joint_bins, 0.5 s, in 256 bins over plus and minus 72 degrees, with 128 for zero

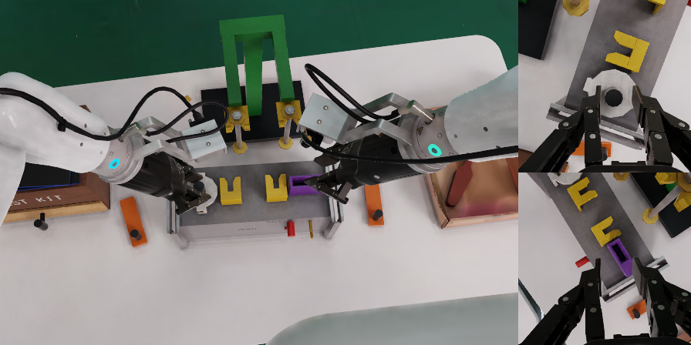R joints 115 -60 -70 70 -90 -81 69, 505 -81 269, 21 37 -91, 87 -49 0, 33. L joints -114 72 86 -36 79 75 -35, 524 106 178, 11 -33 -94, -94 -33 1, 33. Camera 253 27 980, 34 -3 -94, -8 -100 0

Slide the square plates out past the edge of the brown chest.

128 128 128 128 128 128 128 85 116 109 130 102 131 131 100 0
